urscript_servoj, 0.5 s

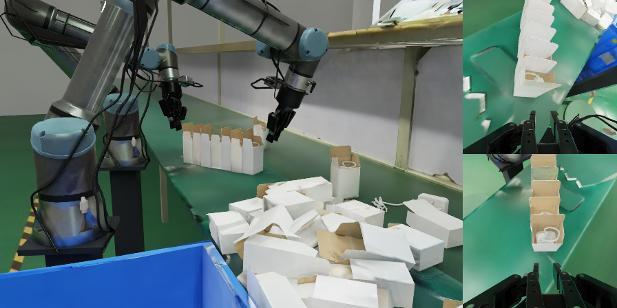R joints 109 -62 85 -100 -71 55, 491 109 125, -31 24 -92, 62 79 0, 26. L joints 108 -129 150 -109 -120 -128, 178 355 124, 11 -49 -86, -58 -74 35, 26. Camera 274 -1121 364, 7 97 -23, 100 -7 0
servoj([1.9072, -1.0830, 1.4863, -1.7476, -1.2358, 0.9670]) # right
rq_move(179) # right
servoj([1.8793, -2.2549, 2.6258, -1.8967, -2.0972, -2.2287]) # left
rq_move(179) # left

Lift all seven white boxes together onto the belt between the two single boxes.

servoj([1.9438, -0.9950, 1.5889, -1.9484, -1.2279, 1.0048]) # right
servoj([1.7912, -1.9342, 2.7925, -2.4339, -2.0984, -2.3299]) # left
rq_move(178) # left
